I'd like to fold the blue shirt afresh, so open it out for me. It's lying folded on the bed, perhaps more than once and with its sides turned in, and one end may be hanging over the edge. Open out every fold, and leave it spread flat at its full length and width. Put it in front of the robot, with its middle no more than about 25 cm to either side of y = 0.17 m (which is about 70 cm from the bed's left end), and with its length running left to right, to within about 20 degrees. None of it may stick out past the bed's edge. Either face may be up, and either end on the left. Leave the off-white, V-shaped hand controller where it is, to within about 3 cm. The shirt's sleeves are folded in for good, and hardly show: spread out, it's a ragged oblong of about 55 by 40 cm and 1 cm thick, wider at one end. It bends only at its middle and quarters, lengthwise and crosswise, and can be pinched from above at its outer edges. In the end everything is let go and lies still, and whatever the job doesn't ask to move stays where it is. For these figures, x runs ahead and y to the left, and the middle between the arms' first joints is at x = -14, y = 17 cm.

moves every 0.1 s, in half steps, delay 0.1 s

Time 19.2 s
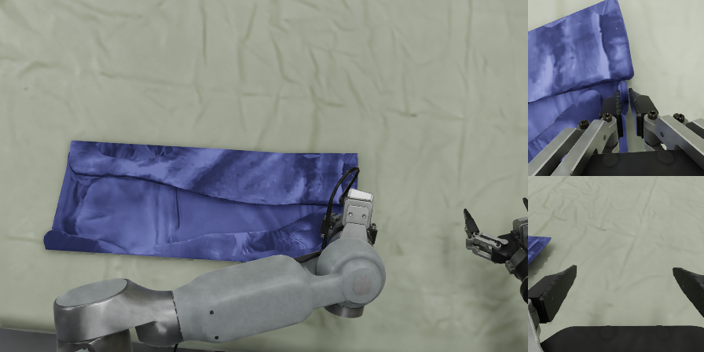C576 R595790315484558580598500520101e599728165 L538819312508591542598500481009e444742256

L502514502e501490518
L503512504498502500492
L503514504
L501508506
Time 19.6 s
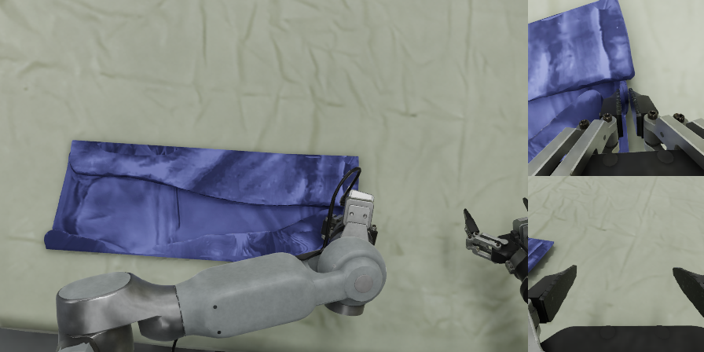C576 R595790315484558580598500520101e599728165 L538822312508591540598500480009e445741258

L503502504
hold
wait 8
L500500500500500500514
L500500500500500500512
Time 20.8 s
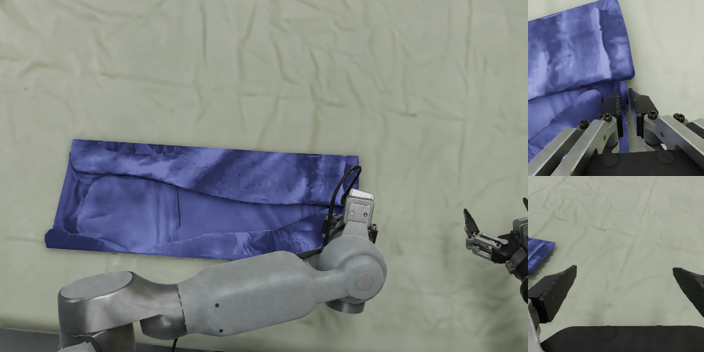C576 R595790315484558580598500520101e599728165 L539823312508591540598500480010e445741258

L500500500500500500510
hold
hold
hold
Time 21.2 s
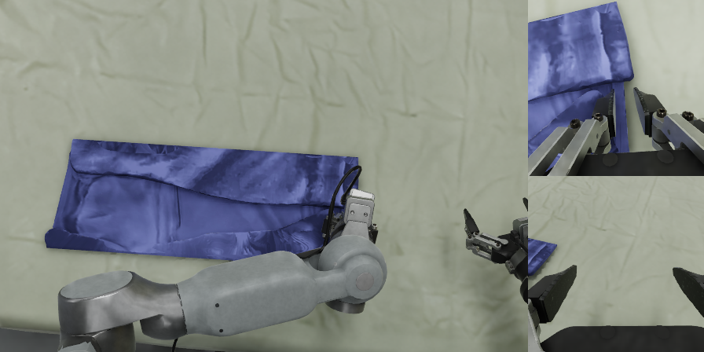C576 R595790315484558580598500520101e599728165 L539822312508591540598500480020e445741258

hold
L490474502500514502500
L482448503501530504500
L467452510504538501500
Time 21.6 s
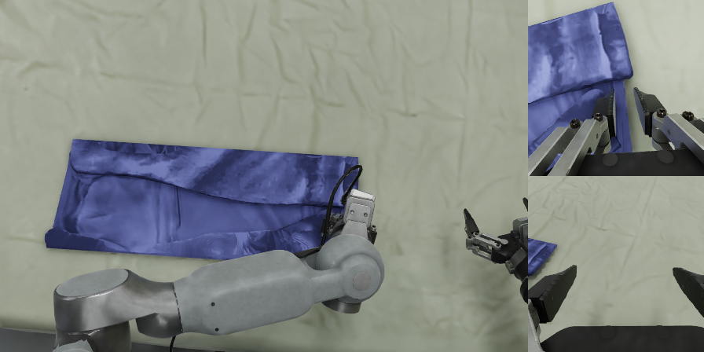C576 R595790315484558580598500520101e599728165 L537820312509592539596502473020e442739260

L461472511504540501500e419444554
L451490507503538506500e422432562
L452488513505540505500
L451492509503540506500
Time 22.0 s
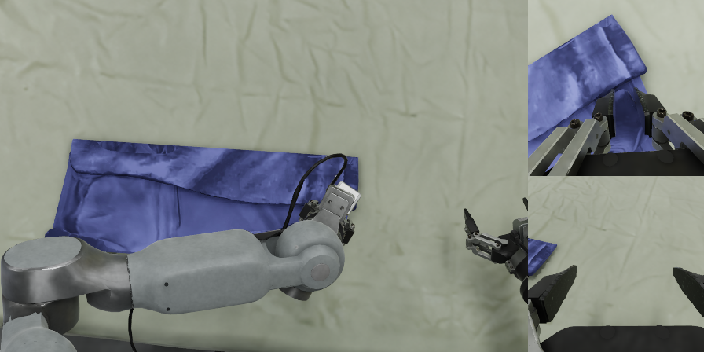C576 R595790315484558580598500520101e599728165 L530815314519591537585503447020e427729269

L447496510503538506500
L451494511503538506500e447414551
L449494510503538506500e454404556
L446492516505540505505
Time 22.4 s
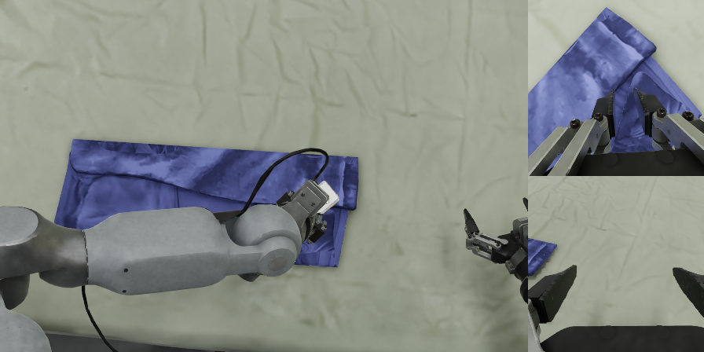C576 R595790315484558580598500520101e599728165 L522814315527591531567506426020e416716277

L443496513503540506505
L445498511502538508505
L447496512503538506500e482412536
L445496513503538506500e489408537
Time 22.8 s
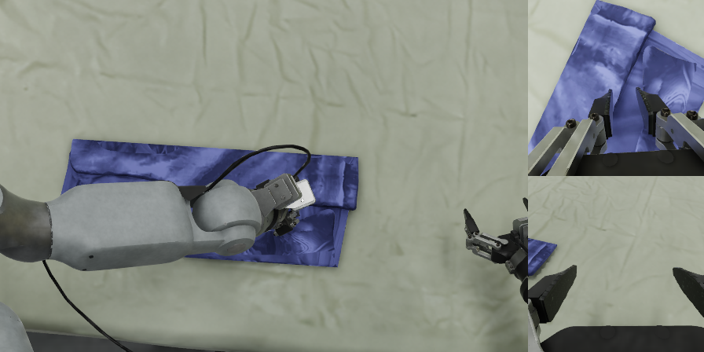C576 R595790315484558580598500520101e599728165 L513813316533591524542509410025e408700283

L436498518505538507500
L442498517503536507500
L443498513503536507500
L466498513503520504500
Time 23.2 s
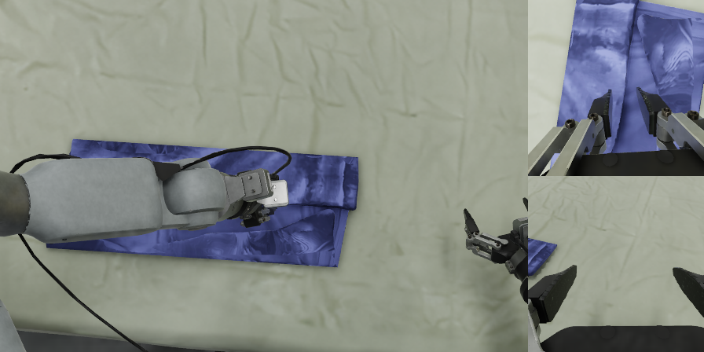C576 R595790315484558580598500520101e599728165 L503812317535592516514512402026e406686287

L465500511501518504500
L471498506500524502500e504466509
L466498513503522504500e502466510
L477500508503512504500
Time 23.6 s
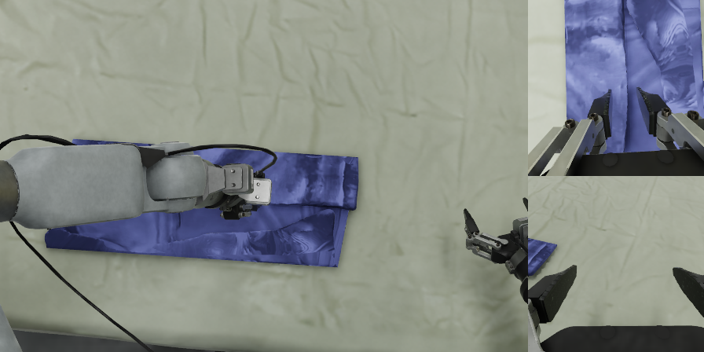C576 R595790315484558580598500520101e599728165 L497812319536593511498513401026e406680289

L485500505500510502500
L486498503500512500500
L483498507502512502500
L483500505500512502500
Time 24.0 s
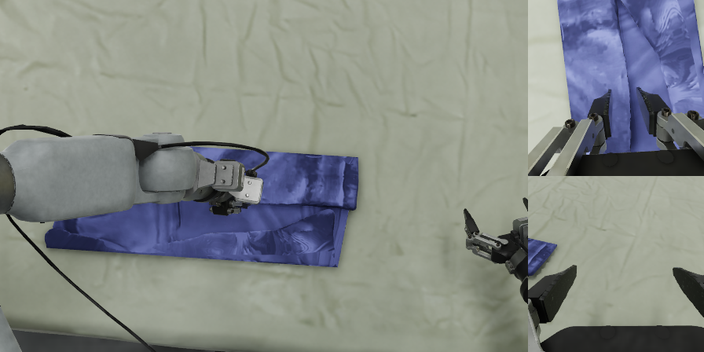C576 R595790315484558580598500520101e599728165 L494812319536593509488514402026e406677289

L482500503500512502500
L483498507502512502500
L491498504500506500500
L494500503
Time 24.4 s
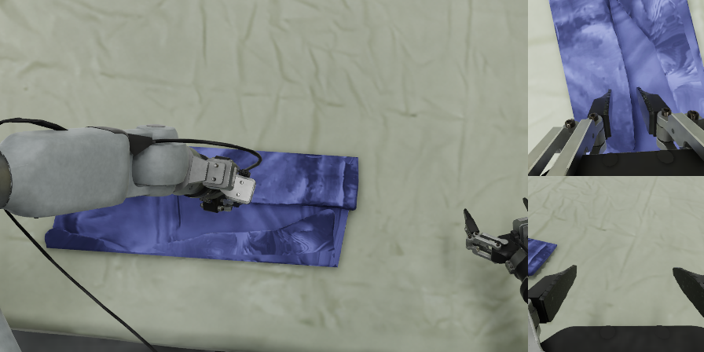C576 R595790315484558580598500520101e599728165 L491811320536593506480514403026e406675290

hold
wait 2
L500518498
L498530498
L497534496
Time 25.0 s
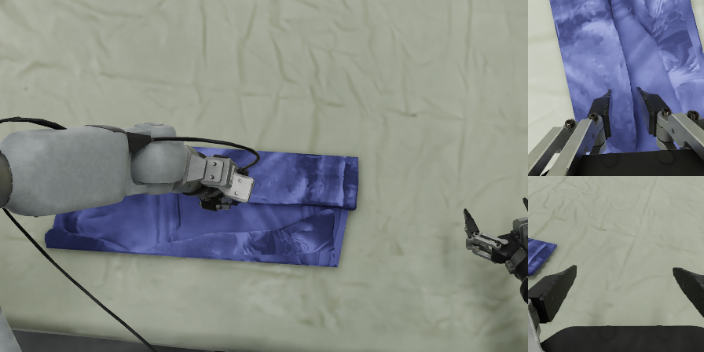C576 R595790315484558580598500520101e599728165 L490813320536593506480514403026e407676290

L500528498
L500524498
L500518498500502500500
L500516498
